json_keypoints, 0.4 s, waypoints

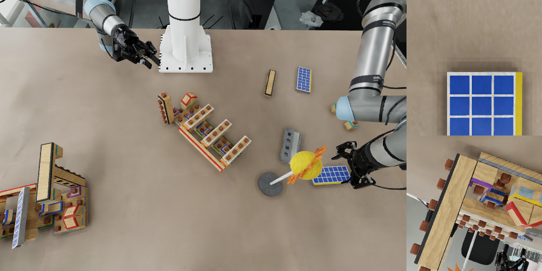R 248 -119 176, 68 70 -22, -73 60 -32, 43. L 655 535 61, 1 0 -100, 100 1 1, 84. Camera 800 5 697, -43 7 -90, 6 100 5
{"right": {"points": [167.4, -203.2, 202.2, 271.5, -137.7, 186.0, 225.3, -99.5, 166.1]}, "left": {"points": [653.6, 534.9, 180.7, 707.3, 536.0, 61.4, 603.2, 534.7, 60.0]}}

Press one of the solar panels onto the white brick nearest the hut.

{"right": {"points": [167.5, -203.1, 202.3, 271.4, -137.5, 186.0, 225.6, -99.6, 166.3]}, "left": {"points": [658.8, 538.2, 181.9, 711.2, 537.6, 62.1, 607.1, 537.1, 61.8]}}
